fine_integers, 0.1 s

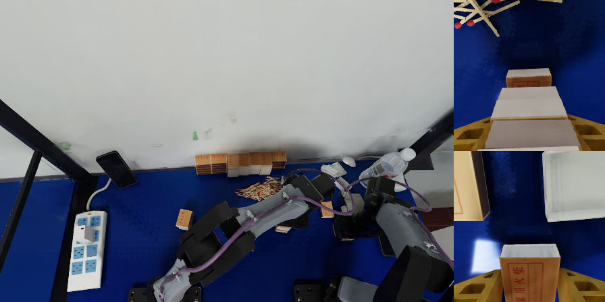R 180 -313 22, 0 1 -100, 0 -100 -1, 36. L 209 -119 47, 0 0 -100, -18 -98 0, 36. Camera 23 53 846, 47 0 -88, -2 -100 -1
17959,-31296,2155,-31304,-39,50,3650,20891,-11878,4655,31259,-2828,13,3590

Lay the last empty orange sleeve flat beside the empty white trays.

18005,-31251,2175,-31377,-106,72,3168,20846,-11806,3288,31337,-2705,-159,3112
